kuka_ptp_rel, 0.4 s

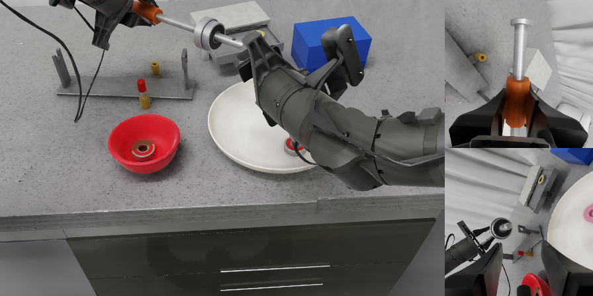R joints 48 73 -35 61 -34 20, 324 -91 148, 92 30 -25, -11 -43 -90, 49. L joints -18 111 -106 -20 46 -62, 502 71 148, 57 -43 -70, 56 -42 71, 24. Camera -133 -34 480, 69 -1 -72, -4 -100 -2

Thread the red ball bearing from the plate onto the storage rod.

R: PTP_REL {A1 -6.81, A2 -3.06, A3 2.24, A4 -4.89, A5 10.19, A6 -12.54}
R: GRIP(48.2)
L: GRIP(0.0)
